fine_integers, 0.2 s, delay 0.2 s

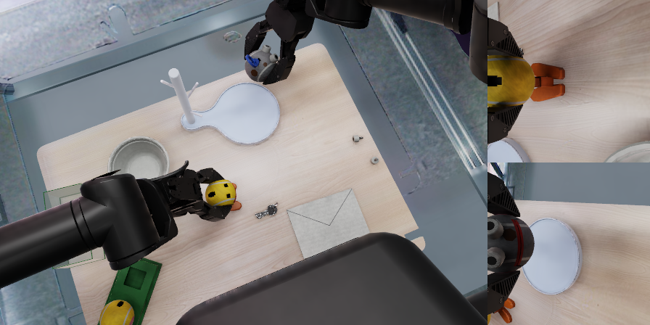R 517 -182 142, -11 47 -88, -98 -19 3, 71. L 292 1 76, -7 -49 -87, 99 -15 0, 56. Camera 146 8 904, 23 -10 -97, -38 -92 0
51738,-18160,14204,-21392,17817,5750,7088,29163,114,7576,20822,17947,-5510,5593

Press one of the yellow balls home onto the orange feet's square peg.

51745,-18165,14181,-21387,17808,5750,6692,29209,427,9791,20771,17864,-5485,4012
